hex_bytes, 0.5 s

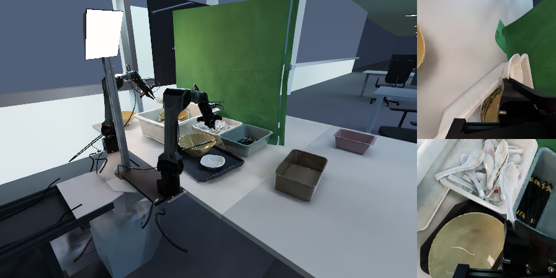R 26 422 1129, 28 87 40, 94 -18 -28, 14. L -431 345 1580, 42 78 47, 77 -58 26, 2. Camera 572, 0 40 91, 100 -1 0

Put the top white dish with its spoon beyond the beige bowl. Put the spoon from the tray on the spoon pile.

A6782A98D7F98B6618FFF9B9664A8B8F3A0B5A8FFF
